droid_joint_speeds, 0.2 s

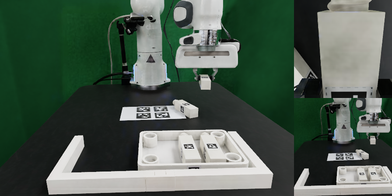R joints 71 2 -40 -170 5 171 85, 277 160 110, 0 0 -100, 23 97 0, 30. Camera 1021 -97 274, -95 7 -29, 9 100 -2

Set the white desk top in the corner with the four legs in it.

[-0.64, 0.37, 0.23, 0.48, 0.85, -0.23, -1.34, 0.76]
